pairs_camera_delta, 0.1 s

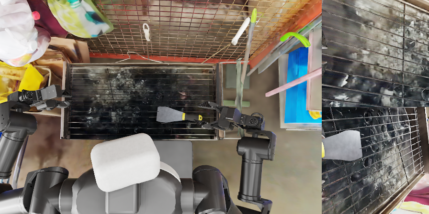R 156 27 1226, -80 -16 57, 28 -95 13, 55. L -397 -35 1253, 44 -3 90, 22 97 -8, 16. Camera 1361, 0 -13 -99

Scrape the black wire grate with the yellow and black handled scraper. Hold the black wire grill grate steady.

R: position x=-5 y=+6 z=+6 rotation rx=+0.1 ry=-0.4 rz=-4.0 grip=+1 | L: position x=+1 y=+2 z=+6 rotation rx=-1.0 ry=-0.9 rz=+4.6 grip=-1
